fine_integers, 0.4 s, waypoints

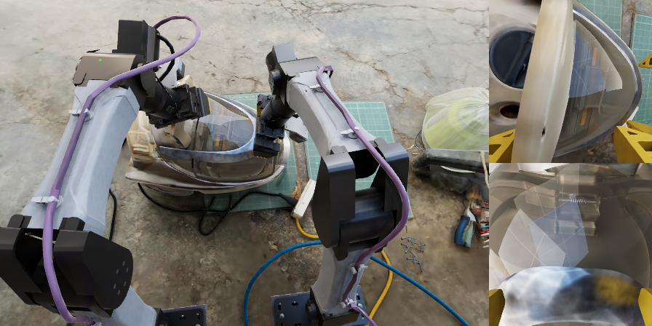R 420 -98 211, 7 29 -95, -98 19 -1, 92. L 435 63 306, 28 -34 -90, -3 -94 34, 57. Camera 104 -21 823, 36 -4 -93, -11 -99 0
41991,-9751,21061,-18352,22292,2648,9217,43512,6310,30646,27635,311,3995,5681

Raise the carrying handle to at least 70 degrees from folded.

41605,-9951,20439,-18412,22335,2808,9298,42416,4959,32392,27294,284,4327,5602
